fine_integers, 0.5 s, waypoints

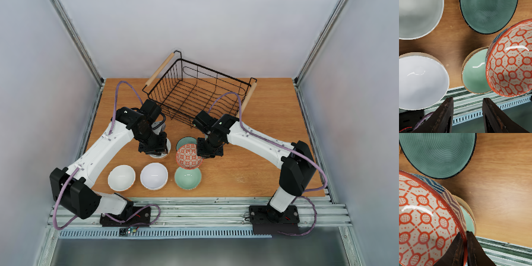R 206 -16 143, -1 28 -96, 0 -96 -28, 3. L 201 143 195, -2 -32 -95, 0 -95 32, 28. Camera -162 6 962, 50 -1 -86, -1 -100 0
20591,-1575,14323,-28571,7,187,338,20102,14282,19469,28167,-102,-227,2781

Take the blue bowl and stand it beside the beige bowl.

20999,108,15459,-28075,-152,89,0,20576,13343,20007,28248,-41,36,2773
